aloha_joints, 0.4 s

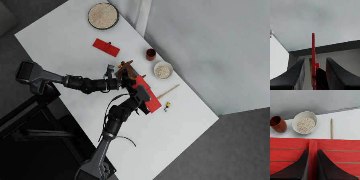R joints 26 91 -81 -24 41 46, 429 -152 294, 75 9 -66, -6 -98 -21, 12. L joints -48 104 -75 -47 -22 -35, 414 -70 300, 83 -54 -11, -1 -22 98, 28. Camera 259 -277 1132, 16 20 -97, 77 -64 0
[-0.838, 1.813, -1.307, -0.818, -0.378, -0.604, 0.28, 0.459, 1.580, -1.414, -0.418, 0.718, 0.803, 0.12]

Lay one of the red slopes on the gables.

[-0.838, 1.814, -1.307, -0.818, -0.377, -0.608, 0.00, 0.459, 1.580, -1.414, -0.418, 0.718, 0.803, 0.00]
